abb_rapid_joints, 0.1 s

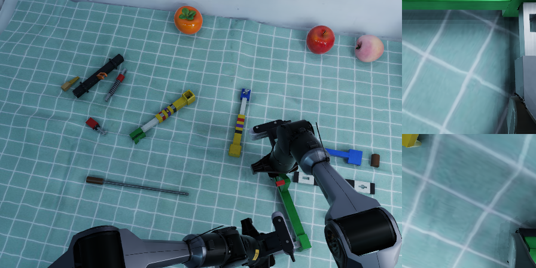R joints 23 122 -86 2 57 -4, 375 -126 24, 0 0 -100, 43 -90 0, 20. L joints -66 113 -66 -4 18 1, 175 -123 29, 19 -44 -88, -91 -41 1, 20. Camera -5 3 1022, 41 6 -91, 15 -99 0
T_ROB_R: MoveAbsJ [23.2,121.9,-85.8,1.7,57.4,-4.0], vmax, fine, tool0;
T_ROB_R: g_MoveTo 20.0;
T_ROB_L: MoveAbsJ [-65.9,113.2,-66.3,-4.2,18.4,0.5], vmax, fine, tool0;
T_ROB_L: g_MoveTo 19.8;

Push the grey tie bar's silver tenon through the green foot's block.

T_ROB_R: g_MoveTo 0.0;
T_ROB_L: MoveAbsJ [-65.9,113.5,-66.8,-3.8,18.7,0.4], vmax, fine, tool0;
T_ROB_L: g_MoveTo 0.0;
